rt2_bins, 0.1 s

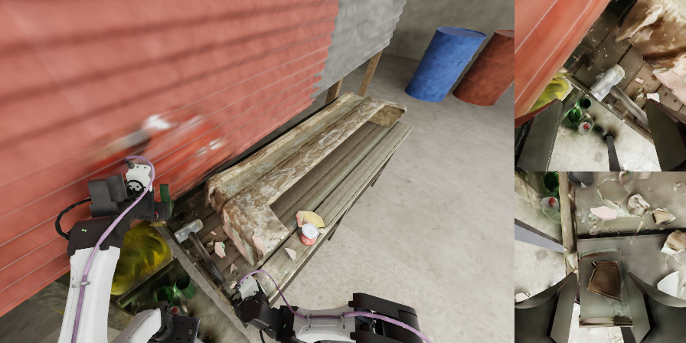R 99 -2 20, 52 60 -61, 73 -68 -4, 52. L 278 291 323, 85 -1 -53, -2 -100 0, 87. Camera -86 -47 869, 70 5 -71, 8 -100 1

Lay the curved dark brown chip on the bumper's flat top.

0 128 128 128 128 128 128 102 128 128 128 128 128 128 0
